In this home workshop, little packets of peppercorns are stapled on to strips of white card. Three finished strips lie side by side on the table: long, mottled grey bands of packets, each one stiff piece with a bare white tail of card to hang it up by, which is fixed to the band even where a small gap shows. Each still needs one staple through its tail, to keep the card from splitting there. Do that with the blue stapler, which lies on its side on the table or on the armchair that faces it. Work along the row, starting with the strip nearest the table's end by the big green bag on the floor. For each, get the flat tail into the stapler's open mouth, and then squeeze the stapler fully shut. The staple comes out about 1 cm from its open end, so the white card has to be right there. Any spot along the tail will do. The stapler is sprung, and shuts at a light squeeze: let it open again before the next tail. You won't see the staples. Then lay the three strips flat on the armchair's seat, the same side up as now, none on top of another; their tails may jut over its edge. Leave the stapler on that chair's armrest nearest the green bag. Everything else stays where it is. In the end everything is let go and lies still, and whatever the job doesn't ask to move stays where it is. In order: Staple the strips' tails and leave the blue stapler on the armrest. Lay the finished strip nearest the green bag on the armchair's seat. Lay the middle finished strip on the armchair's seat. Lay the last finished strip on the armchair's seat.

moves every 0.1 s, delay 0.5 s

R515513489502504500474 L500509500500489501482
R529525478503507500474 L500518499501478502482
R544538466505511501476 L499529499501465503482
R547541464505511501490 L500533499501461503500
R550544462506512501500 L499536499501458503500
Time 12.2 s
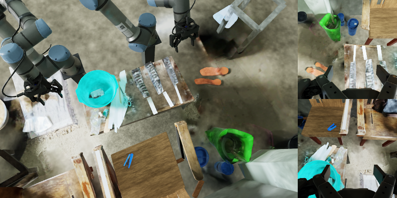C576 R385753313521588457409501458088 L551753383520587456408501460087

R549542462505512501500 L500536499502458503500
R549542462505513501500 L499536499502458504500
R550542462504513501500 L499536499501458504500
R550542462504513501500 L499536499501458504500
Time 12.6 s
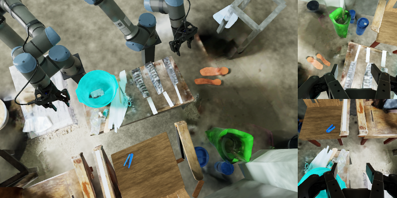C576 R396763304517589459406503467062 L551760383530588464424499434069

R550542462504513502500 L498536499501457503500
R550542462504513502500 L499536499502457503500
R550542462503513502500 L498535499501458503500
R550542462503512502500 L499535498499458503500
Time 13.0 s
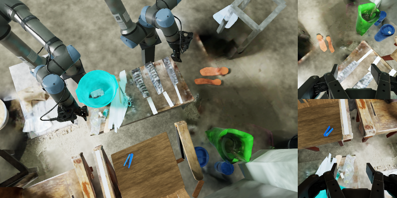C576 R413779290509592463402503483062 L550773383540591485469498405069

R550543462503512502500 L498535498497458502500
R550543462503513502500 L498535498497457501500
R550543463502513502500 L497535498497458501500
R549544463502513502500 L498535498497457501500
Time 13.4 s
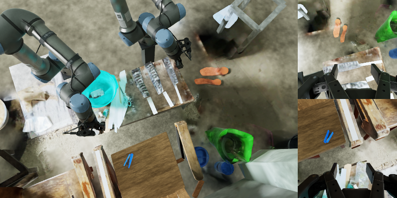C576 R432794276501594467400501500062 L550787383537592509523500403069

R548545463502513502500 L498535498496458502500
R542552466502512502500 L498535498496457502500
R536557469502510502500 L498535498496458502500
R523567476501506502500 L498540499497457501500
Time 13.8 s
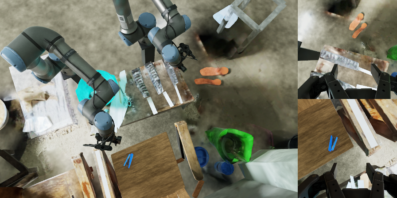C576 R450810262494595471401498516062 L549800382526594523570498429069

R515570480501505501500 L497544499497458501500
R503572486 L496552503497464501500
R499570489 L495558506498471501500
R496557493 L496549509499484501500
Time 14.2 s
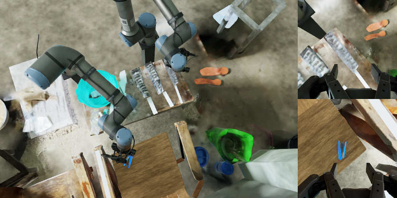C576 R466827249487596474405496531062 L548812381509595529597498476069

R496546495 L497537508500493501500
R498524498 L499517505
R498511500 L500508502
R500502500
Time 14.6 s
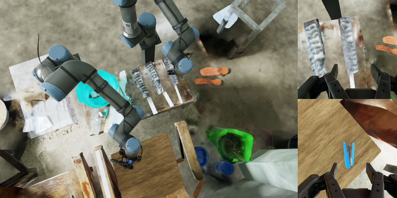C576 R471855242485596476407494536062 L547832382493597525596500529069

R500501500
hold
hold
hold
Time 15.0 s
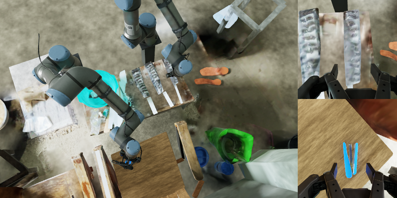C576 R470866241485596476407494536062 L546841384491596525594500535069

R498511497 L498511504
R497522495500499500500 L496523509
R497527493 L495530512
R498524494 L496528511
R497521495 L497523508
R497519495 L497521507
R498511497500499500474 L499512504500500500460
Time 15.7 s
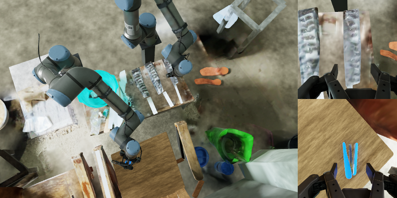C576 R470868240484596476407494536062 L546844385491597524594500535069

R500505498500499500474 L499505502500500500460
R501500500500500500475 L500500500500500500460
R500500500500500500490 L500500500500500500460
L499500500500500500460
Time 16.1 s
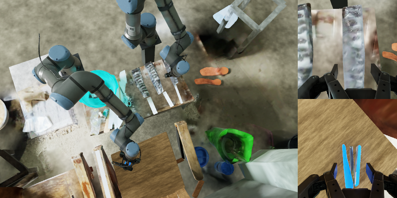C576 R468877238485596476407494536062 L544853388491597524594500535069

L499500500500500500460
L500500500500500500460
hold
hold
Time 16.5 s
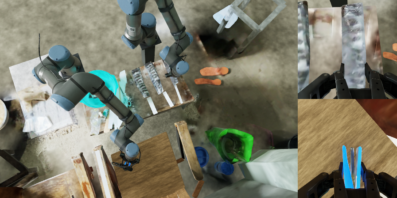C576 R468879238485596476407494535037 L544856389491597524594500535042

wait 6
R501484501 L500487500
R501467501 L500473500
R502443502 L500451493500503499490
R503432502 L500439487499507499490
R504423502 L499437468499517500490
R504422501 L499445454499524501490
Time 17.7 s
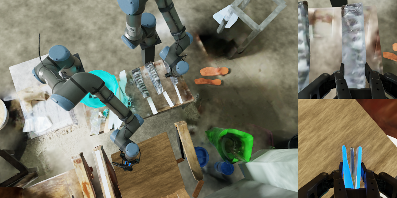C576 R468879238485596476406494535037 L544855389490597524594500535042

R505422507498500496500 L498459437499533501490
R505423512496500493500 L498468433499536501490
R505429526493499485500 L498474429499538501490
R506434535490499479500 L498474428499537501490
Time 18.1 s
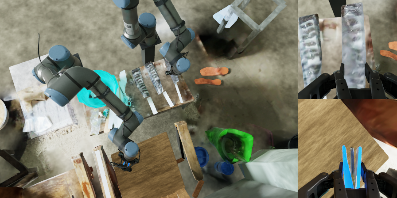C576 R468860239484596477407493535037 L544838386492597524596500529042

R506441549488499470500 L498475428498537501490
R507446554487499466500 L497475428498538501490
R506449559487497463500 L497475428499538501490
R506449559487497463500 L497475428499538500490
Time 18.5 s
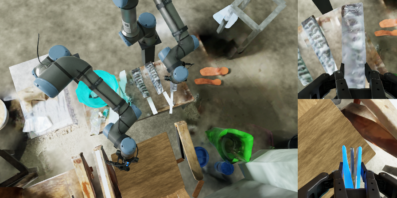C576 R469832242490596474406500535037 L543823364501597524599502489042

R505449559488496463500 L498475428500538501490
R506450559489496463500 L498475428500538501490
R506450559491495462500 L497475428501538502490
R505450560492494462500 L496476428500537502490
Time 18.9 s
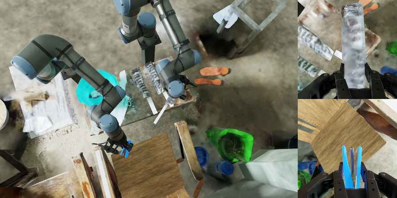C576 R471812259525588460413539531037 L543813337510598519583502444042

R504451559492493463500 L497476428500538502490
R504453557492493465500 L497476428500538502490
R504472543495494474500 L496476428501538501490
R503491530497496482500 L495476428501538501490
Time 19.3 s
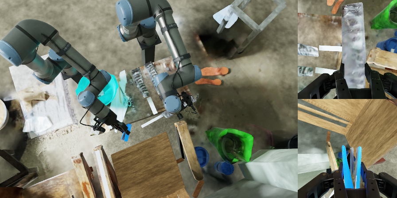C576 R473794281563559451441578518037 L542803311517598512547502412042

R502503513499498492500 L481477442501534501490
R501502506499499497500 L467478456500531502490
L460485483500518501490
L465492500500509501490
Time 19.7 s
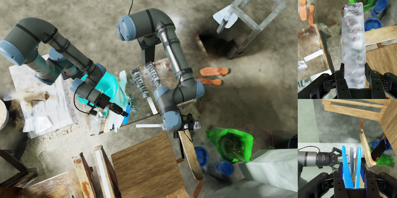C576 R474776302586519453481598506037 L541794284518598503500503400042

L479498508
L491496503
hold
hold
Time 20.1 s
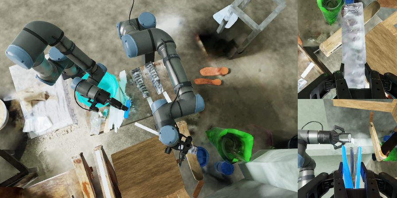C576 R475776307589509455492600504037 L533785264517599496460503408042

hold
hold
hold
L495501503
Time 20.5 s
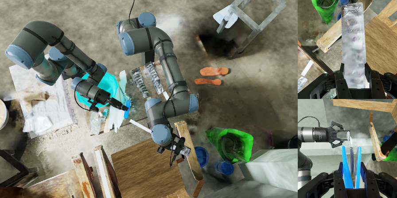C576 R475776307589509455492600504037 L527784265516599496456503410042

L490502505
L486500510
L485498512
L484497514
L484496513
L484496514
L485496514
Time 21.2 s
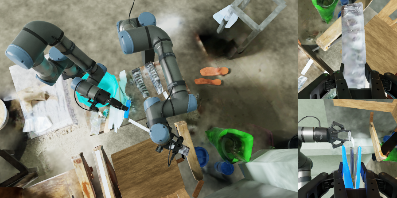C576 R475775307589509455492600504037 L524785267516599496456503410042

L490498508
L496498503
hold
hold
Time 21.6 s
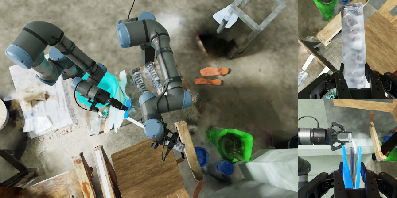C576 R475775307589509455492600504037 L518784272516599496456503410042

R500500500500500500482
R500500500500500500482
R500500500500500500482
R500500500500500500490
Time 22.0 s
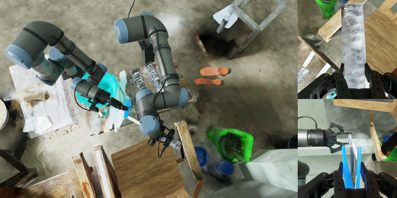C576 R475775307589509455492600504037 L515783274516599496456503410042

R500500500500500500490
R500500500500500500490
hold
hold
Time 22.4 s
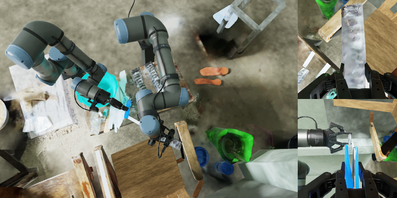C576 R475775307589509455492600504029 L515783274516599496456503410042

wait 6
R500500500500500500514
R500500500500500500508
R500500500500500500508
hold
hold
hold
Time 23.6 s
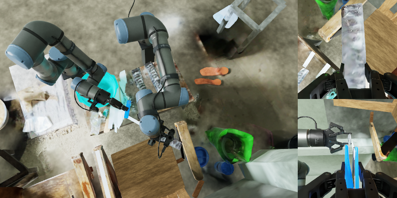C576 R475775307589509455492600504029 L515783274516599496456503410042

hold
hold
hold
hold
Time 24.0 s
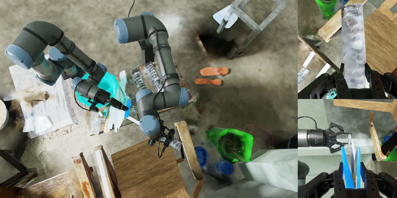C576 R475775307589509455492600504037 L515783274516599496456503410042

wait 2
L511501493
L522503485
L529511475500502500490
L527518470501504500490
L502533467500511500490
L479545467500516500490
L460555467500520501490
L459555467500520501490
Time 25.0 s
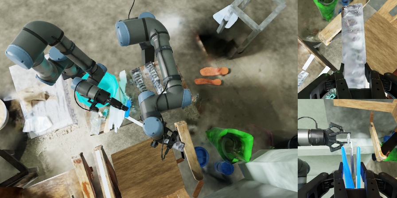C576 R475775307589509455492600504037 L520783271516599495456503410042

L458556467500521501490
L458555468500521501490
L458556468500521501490
L458555467500521501490
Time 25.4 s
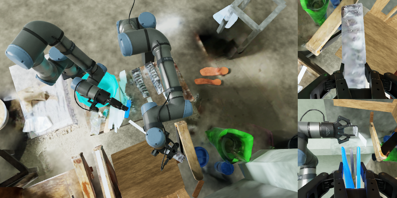C576 R475775307589509455492600504037 L519794259515598492443502418042

L458557468500520500490
L460558469500520500490
L465563473500517500490
L469566476500516501490
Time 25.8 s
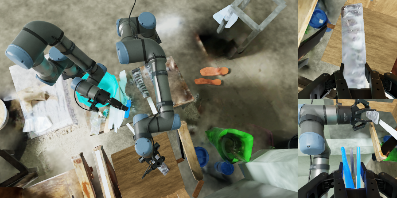C576 R475775307589509455492600504037 L504814247512599488424501436042

L478571484500510501490
L485574489500507501490
L494572496
L497569499
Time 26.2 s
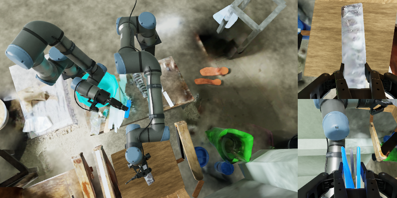C576 R475775307589509455492600504037 L490833235508599485410500457042

L499553501
L499542502
L499529502
L499525503
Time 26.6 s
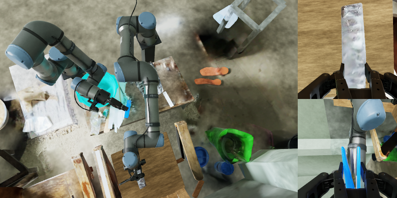C576 R475775307589509455492600504037 L482858229505598483405499469042

L499516502501500500524
L499509502501500500524
L499504502501500500524
L499504502500500500517
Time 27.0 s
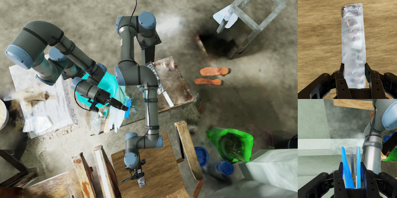C576 R475775307589509455492600504037 L482875229505598483405499469042

L499504502500500500505
hold
hold
hold
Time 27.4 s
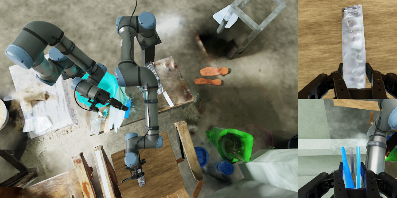C576 R475775307589509455492600504037 L482879229505598483405499469054

hold
hold
hold
hold
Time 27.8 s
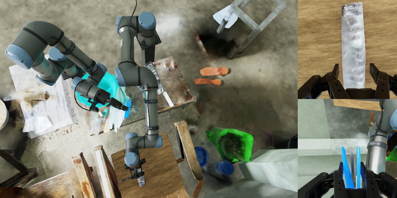C576 R475775307589509455492600504037 L482880229505599484405500469065

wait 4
L499486502
L499472504
L505453515500497500500
L513446524501494500500
L529447537500487500500
L540454543500482500500
L546459549500479500500
L546459549500479500500
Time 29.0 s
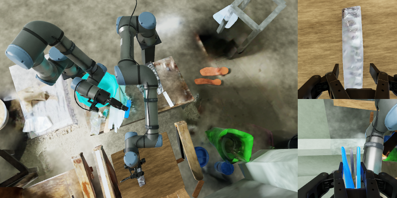C576 R475775307589509455492600504037 L482874231505598483405499469065

L546459550500479500500
L546459550500479500500
L543462553500475500500
L540465557500471499500
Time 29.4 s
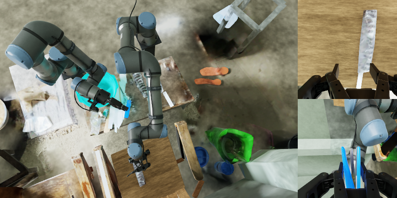C576 R475775307589509455492600504037 L492856244508599485412500453065

L532472562500463499512
L526477564500458499512
L516486563500454499511
L510491561500455498500
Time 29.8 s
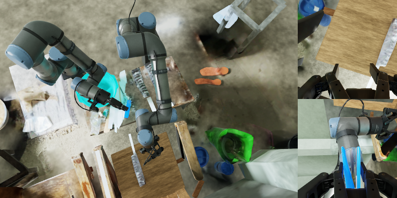C576 R475775307589509455492600504037 L508841262511599488427500431065

L503496558500455498500
L501498557500455498500
L500499556500454498500
L500500556500454498500
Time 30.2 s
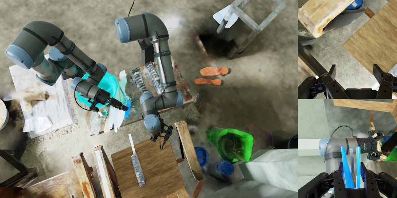C576 R475775307589509455492600504037 L519831285517598494467500406077

L500500556501454499500
L499499555501454500500
L499499555501454500500
L499499555501454499500
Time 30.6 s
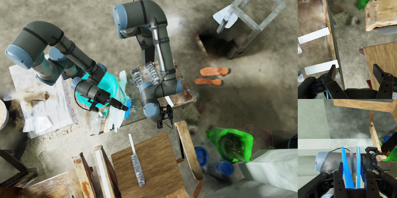C576 R475775307589509455492600504037 L521829309519598507531500405077

L499500556502455499500
L499500555502455500500
L498501556502454500500
L498502555502454500500
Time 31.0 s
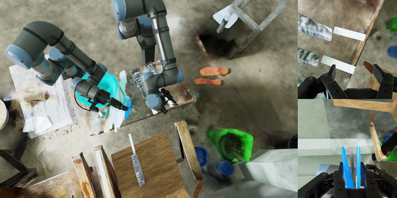C576 R475775307589509455492600504037 L520829327514598517574500433077

L497518552502460500500
L496533549501467500500
L496539532500481500500
L496534518500492500500
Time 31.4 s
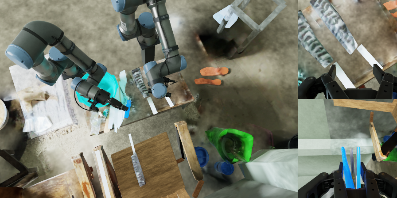C576 R475775307589509455492600504037 L520828348503597524599500485077

L498520505
L499509503
hold
hold
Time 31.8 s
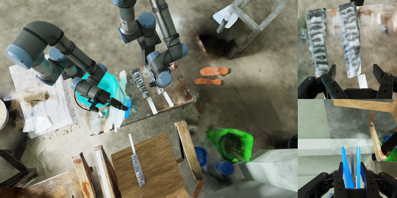C576 R475775307589509455492600504037 L519836366492597524594500533077

hold
hold
L499511505
L496522509
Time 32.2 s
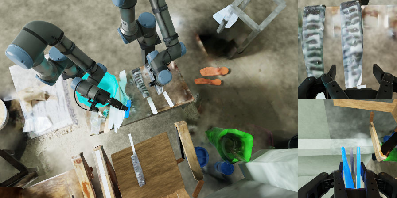C576 R475775307589509455492600504037 L518842369491597524593500536077

L495528512
L495526510
L497522507
L498520506
L499512503500500500460
L499506502500500500460
L500501500500500500460
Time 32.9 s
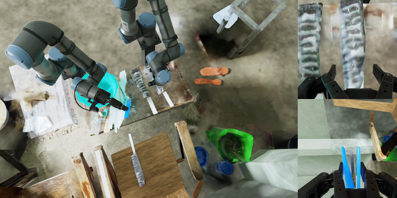C576 R475775307589509455492600504037 L517849372491597524593500536077

L499500501500500500460
L499500501500500500460
L499500501500500500460
L499501500500500500460
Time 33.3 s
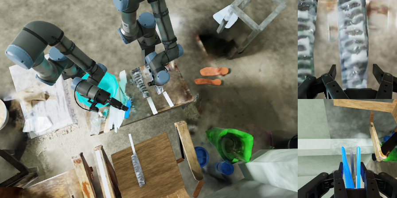C576 R475775307589509455492600504037 L516855374491597524593500536068

hold
hold
hold
hold
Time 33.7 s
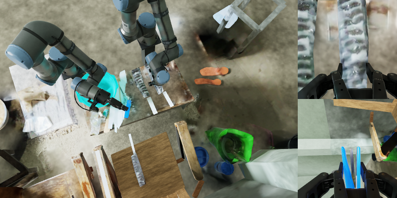C576 R475775307589509455492600504037 L516855374491597524593500536050

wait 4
L500487501
L500474501
L501451494500504500490
L503439488500508500490
L506436470499519500490
L509443458499528501490
L512456442498538501490
L513464438498542501490
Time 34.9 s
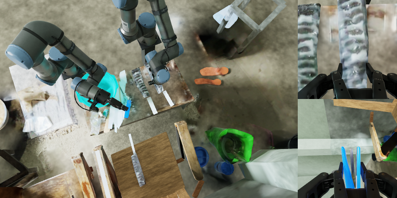C576 R475775307589509455492600504037 L516847374491597524593500536050

L514470434498545500490
L513471434499545500490
L514471434499544501490
L513472434499544501490
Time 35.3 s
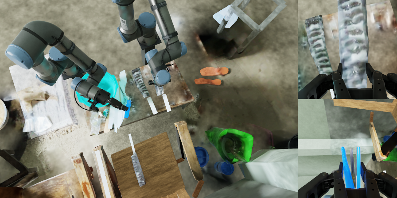C576 R475775307589509455492600504037 L519828362497597525599501510050

L514471434498544501490
L513472433499545501490
L514471433499544502490
L513472434500544502490
